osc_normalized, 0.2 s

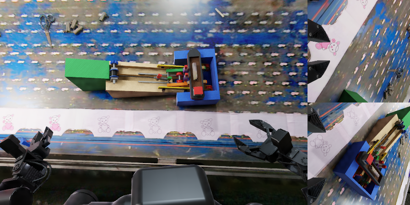R 267 -282 202, 54 54 -64, 71 -71 0, 85. L 258 533 151, 66 25 -71, 49 -86 15, 37. Camera 153 -7 1102, 24 7 -97, 1 -100 -7

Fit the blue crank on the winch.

[0.000, 0.000, 0.000, 0.000, 0.000, 0.000, -0.67, -0.124, 0.307, -0.121, 0.078, 0.031, 0.250, 0.30]
